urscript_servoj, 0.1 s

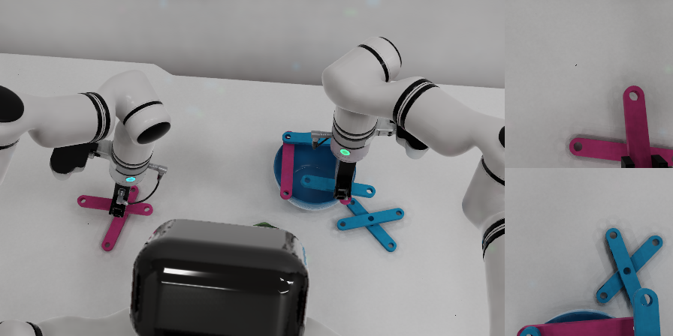R joints 69 98 45 49 72 -78 -47, 398 -134 131, 3 -2 -100, -100 1 -3, 22. L joints -69 -99 -16 -49 102 -65 -138, 360 237 66, 2 26 -97, 100 -6 0, 21. Camera -74 -33 1055, 47 4 -88, 9 -100 0
servoj([1.2066, 1.7140, 0.7801, 0.8590, 1.2489, -1.3540, -0.8233]) # right
rq_move(166) # right
servoj([-1.2052, -1.7333, -0.2796, -0.8601, 1.7750, -1.1287, -2.4149]) # left
rq_move(169) # left

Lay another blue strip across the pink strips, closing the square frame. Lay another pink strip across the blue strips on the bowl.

servoj([1.2566, 1.7647, 0.7826, 0.7821, 1.2498, -1.3424, -0.8427]) # right
rq_move(220) # right
rq_move(224) # left
